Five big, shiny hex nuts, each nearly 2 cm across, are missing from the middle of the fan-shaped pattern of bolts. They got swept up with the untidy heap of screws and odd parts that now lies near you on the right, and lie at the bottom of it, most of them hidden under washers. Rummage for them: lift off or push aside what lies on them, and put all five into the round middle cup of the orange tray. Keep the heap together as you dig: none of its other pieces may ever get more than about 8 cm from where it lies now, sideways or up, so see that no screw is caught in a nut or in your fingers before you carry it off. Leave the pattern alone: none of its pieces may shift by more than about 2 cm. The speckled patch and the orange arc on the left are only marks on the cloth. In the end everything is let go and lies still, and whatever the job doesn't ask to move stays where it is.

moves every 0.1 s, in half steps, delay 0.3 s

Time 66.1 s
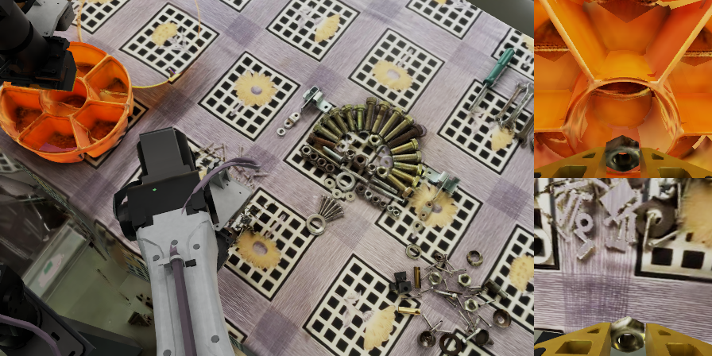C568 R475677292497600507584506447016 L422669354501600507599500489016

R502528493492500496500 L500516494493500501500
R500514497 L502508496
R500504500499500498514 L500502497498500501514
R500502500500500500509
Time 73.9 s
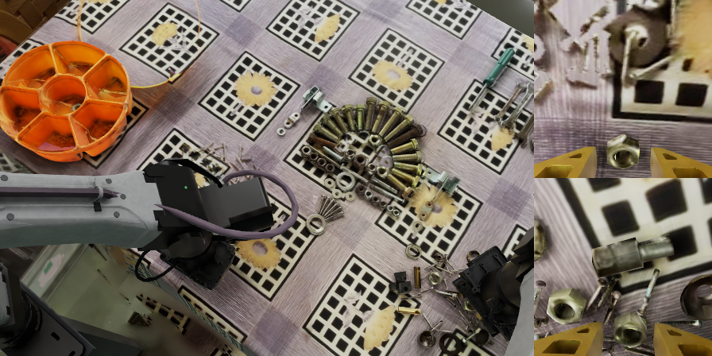C568 R573686275500600500551500414026 L476686290499600499585500447028

R495502497
R496502498
R496500498
R496500498
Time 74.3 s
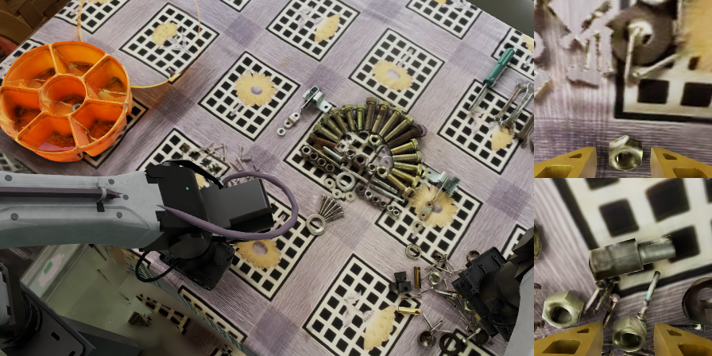C568 R572687275499600499551500414026 L476687290498600499585501447028

R496500498
R496502498
R496500498
R497500497
hold
R499500498501500502485 L503498500500500500483
R499500498501500502485 L503498500500500500483
R496500498500500500493 L504498502499500498492
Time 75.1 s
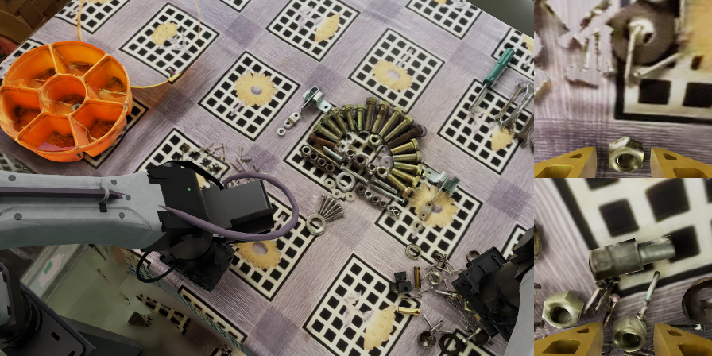C568 R572687275499600499551500414026 L475687290497600498585502447028

R496500498498500501494 L504498502499500498495
R500488500502500499494 L508486504502500493495
R503478503505500496494 L514474504504500489495
R506456508509500492504 L519454507506500479505
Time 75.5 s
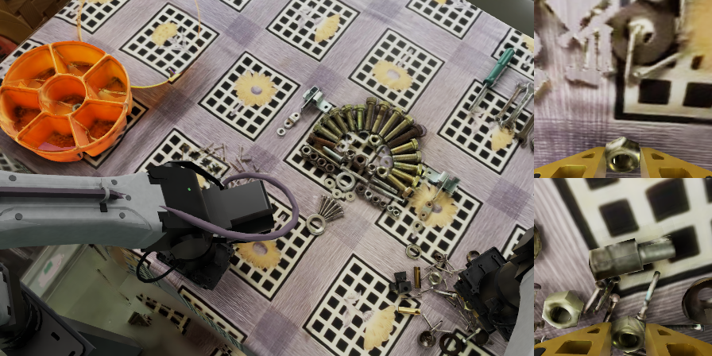C568 R572687275499600499551500414017 L475687290497600498585502447017

R509436511514500488500 L526434509508500472500
R504422505514500488500 L515428506509500474500
R497412497512500490500 L500434500504500481500
R496430495509500492500 L497454500502500487500
R498454501508500494500 L503470500502500490500
R501472502506500495500 L507482502502500493500
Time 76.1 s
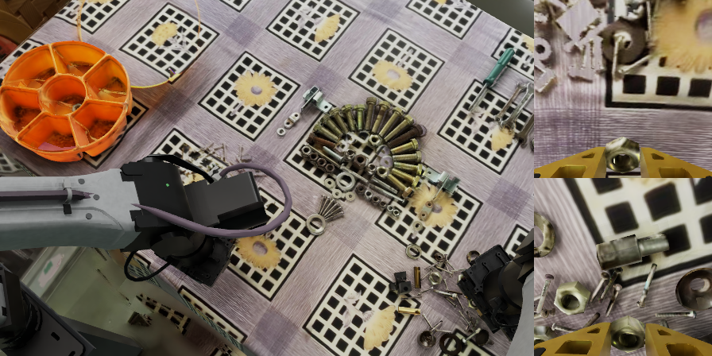C568 R572680275502600502551501414017 L477679290508600502585494447017

R500476500505500496500 L505484503502500493500
R500474500 L505484503502500493500
R500474500 L504484502502500493500
R501476502505500496500 L504486502
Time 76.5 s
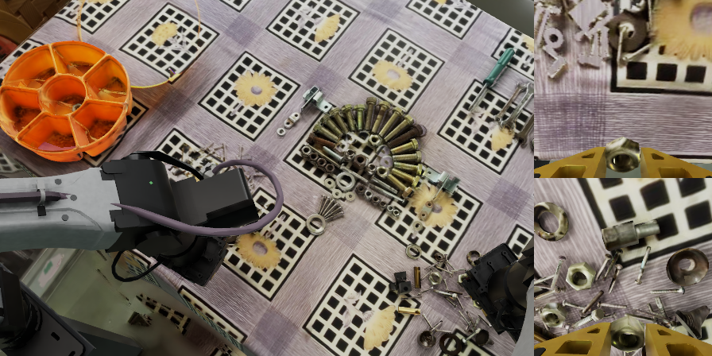C568 R572678275503600503551501414017 L476677290508600502585494447017

R500482503 L504490502
R500492500 L501496502
hold
hold
